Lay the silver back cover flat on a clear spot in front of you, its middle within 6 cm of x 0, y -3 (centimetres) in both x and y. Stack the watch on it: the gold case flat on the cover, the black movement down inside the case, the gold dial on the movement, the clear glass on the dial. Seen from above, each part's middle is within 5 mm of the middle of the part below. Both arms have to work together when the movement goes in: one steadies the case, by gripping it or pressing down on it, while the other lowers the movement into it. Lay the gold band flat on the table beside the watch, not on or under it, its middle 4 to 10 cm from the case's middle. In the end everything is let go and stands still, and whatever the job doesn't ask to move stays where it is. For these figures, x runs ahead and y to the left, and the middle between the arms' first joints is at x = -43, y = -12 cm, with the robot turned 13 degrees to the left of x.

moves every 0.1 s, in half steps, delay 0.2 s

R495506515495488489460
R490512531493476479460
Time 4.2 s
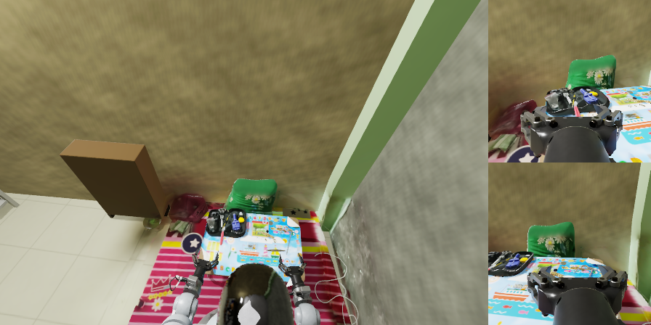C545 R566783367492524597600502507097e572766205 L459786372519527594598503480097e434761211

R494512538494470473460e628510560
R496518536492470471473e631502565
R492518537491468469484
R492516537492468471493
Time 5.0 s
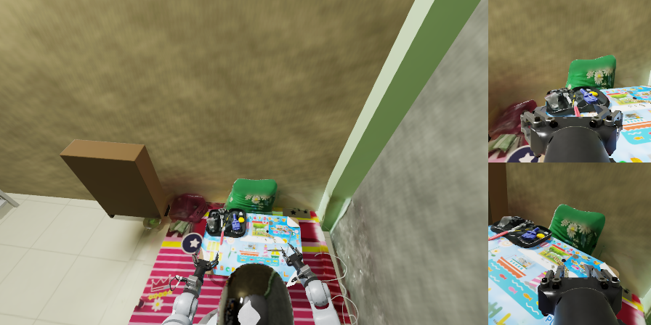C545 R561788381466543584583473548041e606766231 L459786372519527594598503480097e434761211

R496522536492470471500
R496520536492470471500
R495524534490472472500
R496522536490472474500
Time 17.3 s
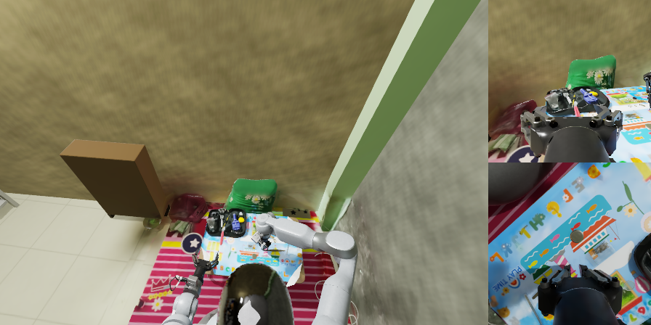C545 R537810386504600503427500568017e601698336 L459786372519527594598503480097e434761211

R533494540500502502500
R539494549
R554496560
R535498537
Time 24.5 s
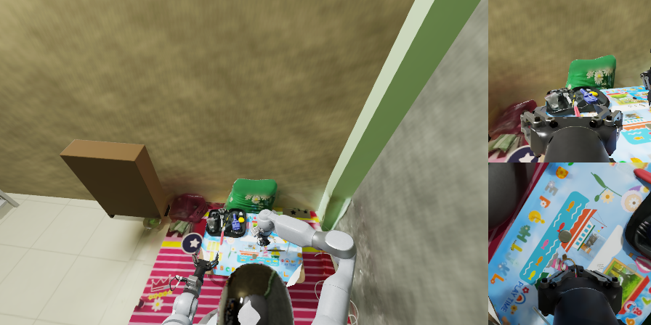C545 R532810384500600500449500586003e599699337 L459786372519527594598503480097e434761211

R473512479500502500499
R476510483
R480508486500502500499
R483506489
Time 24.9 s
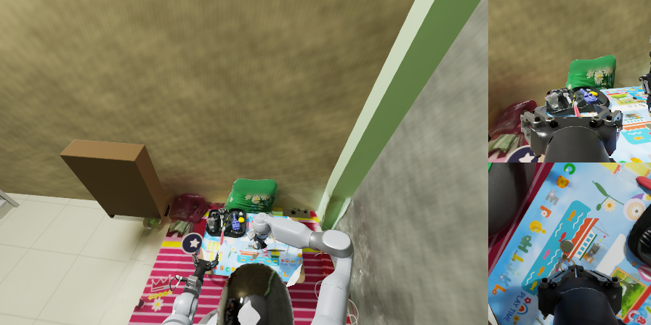C545 R529812381501600500451500587003e597700338 L459786372519527594598503480097e434761211

R484504491
R484504491500502502499
R483504489
R484502491
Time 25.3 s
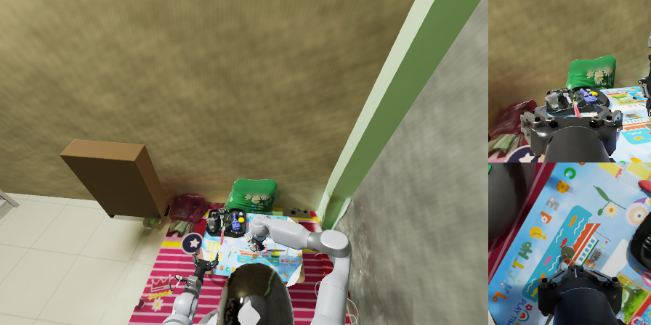C545 R527813379501600500453501588003e596701338 L459786372519527594598503480097e434761211

R489500496
R492498500
R494498499e497490503
R494498499
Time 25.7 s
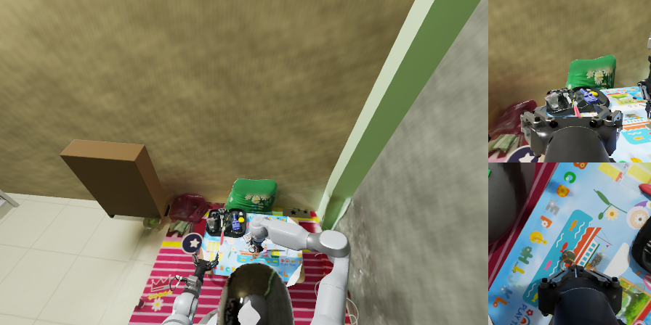C545 R525814378501600500453501588003e596701338 L459786372519527594598503480097e434761211

hold
hold
hold
hold
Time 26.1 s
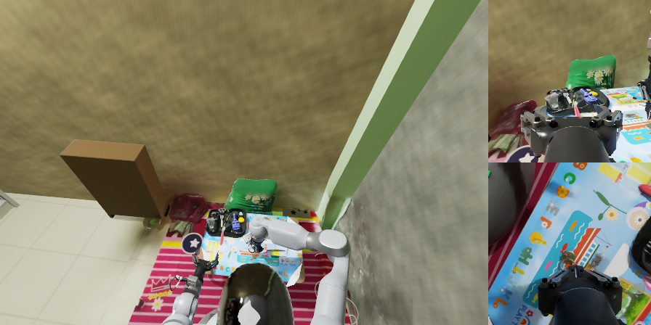C545 R524814378500600500453500588003e595701339 L459786372519527594598503480097e434761211

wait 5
R496502499
R491504496
R489506494 Le455490508
R490506492 Le443488511
R490508492 L503502497
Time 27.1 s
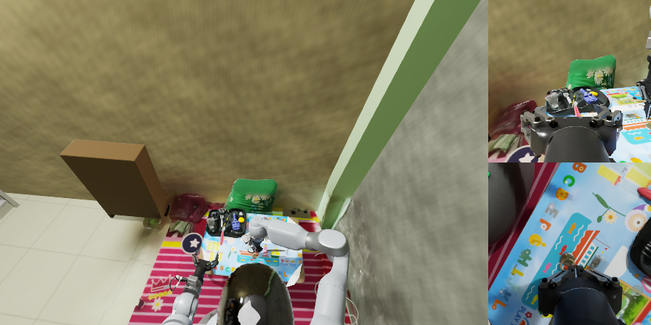C545 R523814378500600500453500588003e594701339 L459786372518527595598502481097e433761211

R492510493
R495508495 Le461490509
R500506498 Le454488512
R500504500
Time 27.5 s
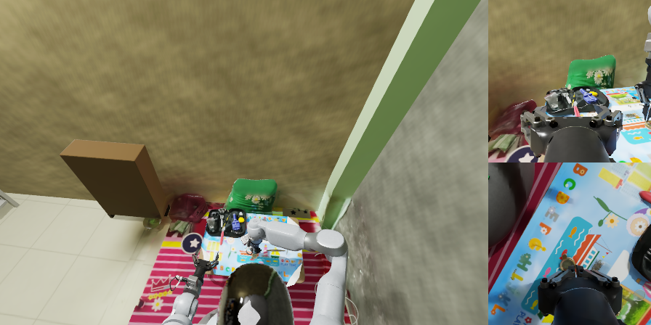C545 R522815377500600500453500588003e593702339 L459786372518527594598503480097e428760212

R500504500
R500502502500502500514
R502502502500502500508
R500502502500502500505
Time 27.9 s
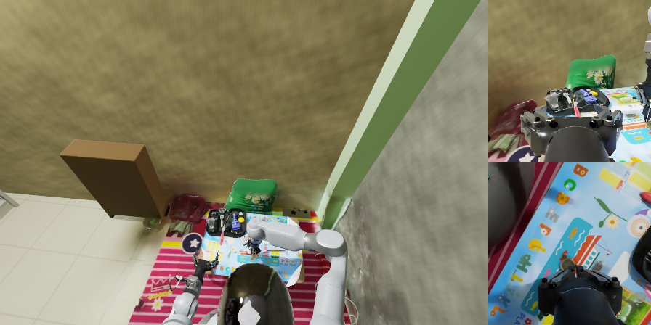C545 R522816376500600500453500588004e593702339 L459786372519527594598503480097e424759212

hold
hold
hold
R500490500500496500500 L524508497495514503460
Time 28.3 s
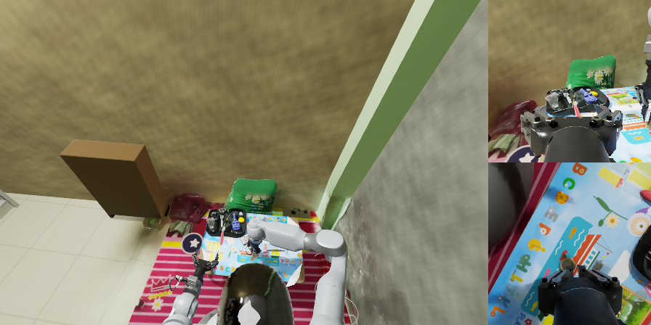C545 R522816377500600500453500588009e593702339 L459786372519527594598503480097e422758213

R500482500500492500500 L550518493489526507460
R506474507502486500500 L562518494491526506460
R511472512500484500500e502468500 L568518493493522504476
R515472513500484498500e502468500 L572524490493522504488
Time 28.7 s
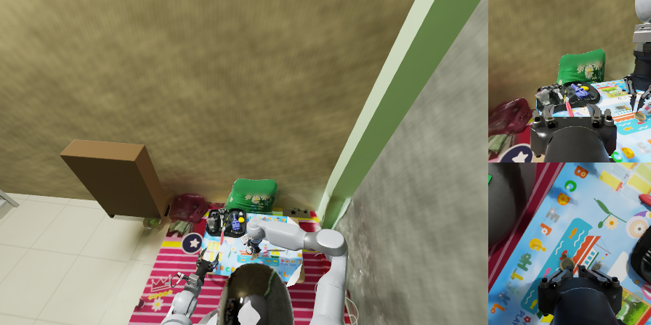C545 R521813377500600500448500586009e593700339 L467789370530533590594505467056e417759217

R513484511502490498500 L544518494495514503500
R521496528500490500519 L541520493495514503500
R533500546500486500519 L557524491493518504500
R544498562502486498513 L570528491493520504500
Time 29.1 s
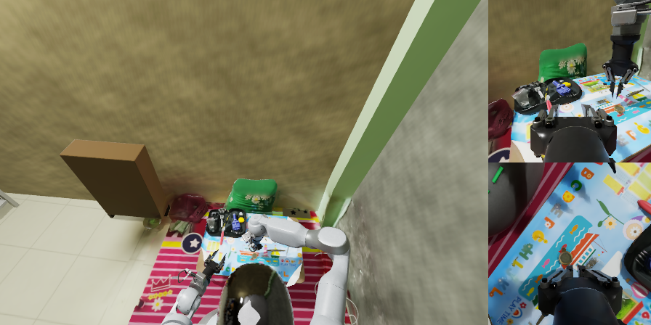C545 R523809380499600500440500580014e594696339 L478793369540538584589505456045e414761222

R531498540502492498500 L542516495497514503500
R530500541502492498500 L541518493495514503500
R533500548500484498500 L556524492491518504500
R542500560500484498500 L570526491491520504500
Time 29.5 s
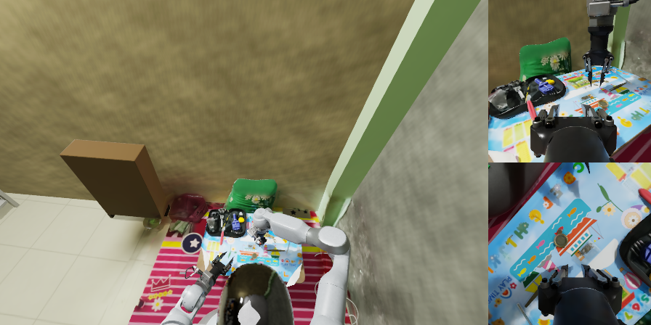C545 R529809389500600500433500574027e593696339 L489797367548542577584505445045e412763229

R528500541502492498500 L542518497497512503500
R529502539502492498500 L544520496495514503500e489510541
R531502546500484500500 L556528496493518504500e488516558
R539502555500486500500 L563524496493520504500
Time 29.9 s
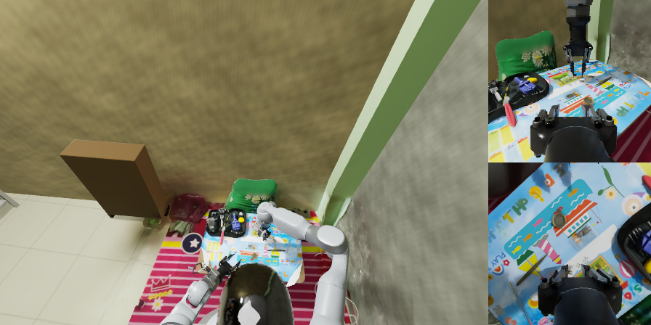C545 R534809398500600500426500567027e592696340 L500801365555547569577504436045e411766237

R527502539500492498500 L542522495495514503500
R521506530502492498500 L529518510497510503500
R518510527502490500500e492520502 L526524515495510503500
R520512526500492500500e494522501 L522520518497510503500
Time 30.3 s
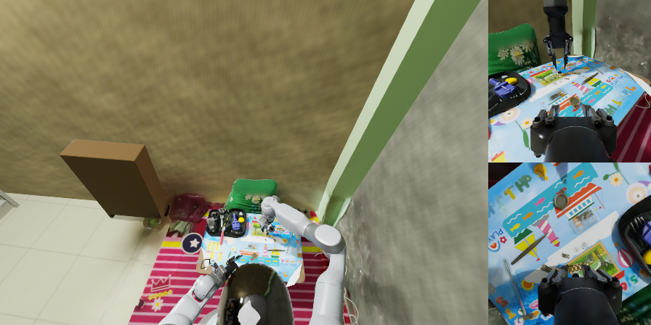C545 R540809407500600500420500560027e590698341 L510805365561551560569502428045e411769246

R515508521 L519520512496508501500e493504543
R513504520500496498500 L515518511496506501500e492502537
R509504514 L510514510498504502500
R509504512500496500500 L510512506498504502500
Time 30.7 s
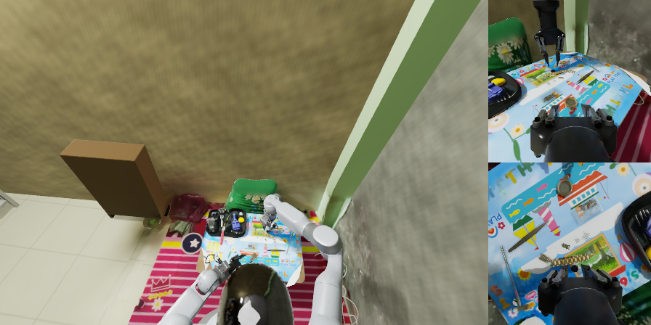C545 R543811411500600500417500556027e589701341 L515808368564553556565501424045e411771254

R510504510 L511512506498506502500
R511506512502496498500 L510510508
R508506510 L510510508498504500500
R503504505 L507508505e491496523
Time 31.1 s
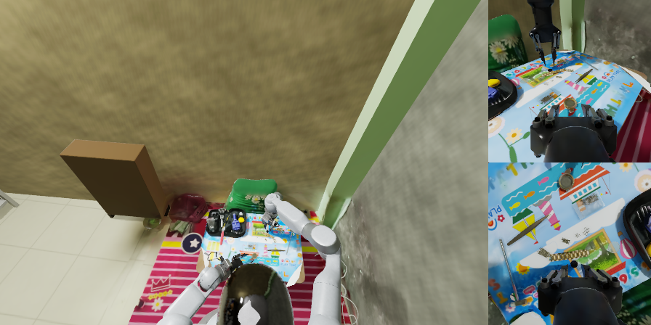C545 R544812414500600501416500554027e587701342 L517810369565554553562502422045e410771258

R503502503 L501504504e489494517
L497504503
hold
hold
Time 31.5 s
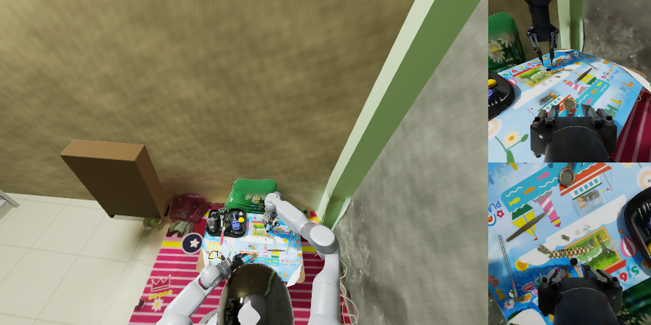C545 R545812415500600501416500554027e586702342 L518810369566554552561501421045e410771261

L504508507
L510514510
R499508496 L515516511
R496514493 L515516513
R496518493 L511512512e500502520
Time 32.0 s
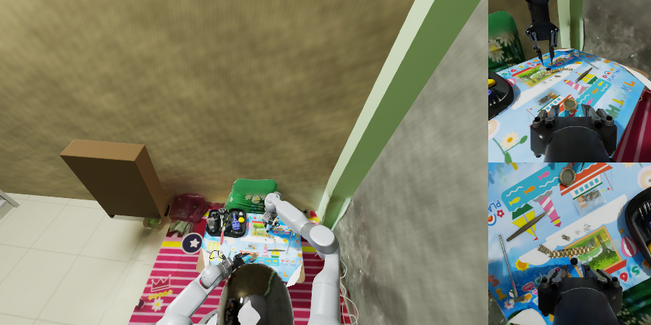C545 R545813415501600501416500554027e586702342 L519813371566554552561501421045e411772263

R497516495 L508510508e496498519
R500512498 L503508503
R500508500e502516498 L502506502
Re503514497
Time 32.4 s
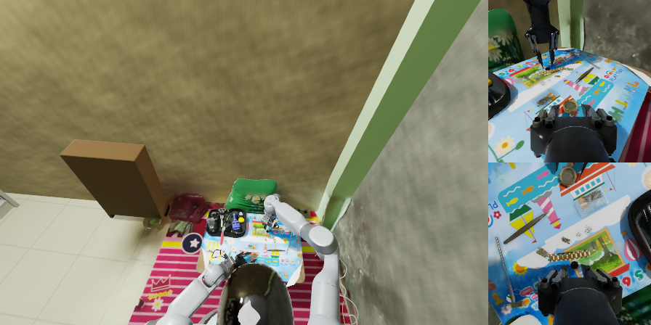C545 R544816413501600501415500553027e586704342 L521814372566554552561501421045e411772265

hold
R502504498498500502483 L500500502500500500482
R502504498498500500483 L500500502500500500482
R502502498500500500488 L500500502500500500488
